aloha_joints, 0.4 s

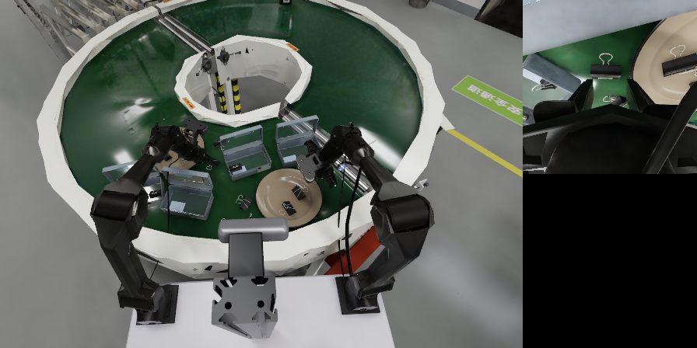R joints 11 98 -76 14 63 -110, 350 -195 110, 13 26 -96, -90 -37 -23, 36. L joints -12 112 -90 -9 52 22, 455 182 87, 34 -19 -92, 49 87 0, 36. Camera -128 -18 877, 54 -2 -84, -6 -100 -2
[-0.208, 1.947, -1.576, -0.155, 0.916, 0.388, 0.42, 0.186, 1.708, -1.319, 0.252, 1.104, -1.916, 0.41]

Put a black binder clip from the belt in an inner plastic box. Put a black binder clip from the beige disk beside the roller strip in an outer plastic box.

[-0.219, 1.928, -1.564, -0.172, 0.896, 0.398, 0.42, 0.174, 1.748, -1.296, 0.293, 1.123, -1.958, 0.42]
